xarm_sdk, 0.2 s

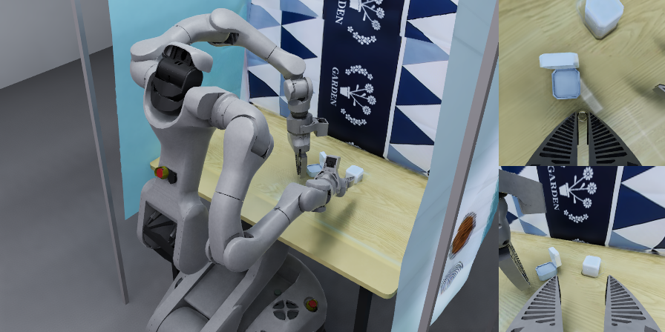R 305 -201 84, 85 33 -42, 37 -93 0, 84. L 298 -49 31, 6 -4 -100, -55 -83 0, 16. Base. Camera -1091 -1084 1239, 61 56 -56, 68 -73 0
right.set_servo_cartesian([304.8, -200.9, 83.5, 179.4, -65.3, 22.1])
right.set_gripper_position(595)
left.set_servo_cartesian([298.2, -48.7, 30.6, -180.0, -4.1, -33.6])
left.set_gripper_position(114)
base.move(0.0, 0.0, 0.0)

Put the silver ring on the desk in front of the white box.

right.set_servo_cartesian([304.8, -201.3, 83.6, 179.5, -65.3, 22.0])
right.set_gripper_position(608)
left.set_servo_cartesian([297.9, -48.1, 27.1, -179.9, -4.1, -33.6])
left.set_gripper_position(85)
base.move(-0.1, -0.1, 0.0)
